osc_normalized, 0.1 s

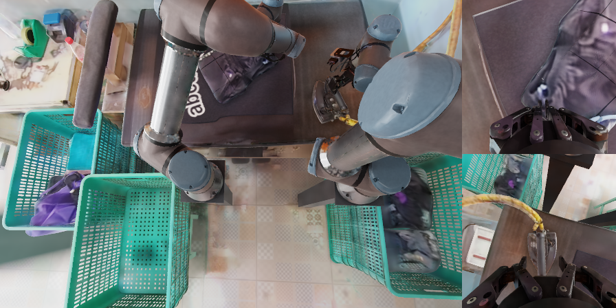R 361 -253 158, 0 0 -100, -31 95 0, 75. L 614 26 37, 0 0 -100, 33 94 0, 9. Camera -134 98 1036, 25 8 -96, 2 -100 -8

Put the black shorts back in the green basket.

[0.000, 0.000, 0.000, 0.000, 0.000, 0.000, -0.73, -0.004, -0.005, 0.041, 0.000, 0.000, 0.000, 1.00]
